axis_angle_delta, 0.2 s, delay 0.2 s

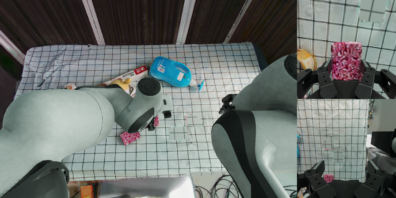R 332 -239 323, 3 -1 -100, -100 -5 -2, 85. L 431 -2 74, 1 0 -100, -99 -17 -1, 56. Camera 170 0 872, 42 0 -91, 1 -100 0

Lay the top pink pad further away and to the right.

left position: 1.3 -0.9 -1.2; rotation: 0.83 0.55 0.14 0.4; gripper: 1.6
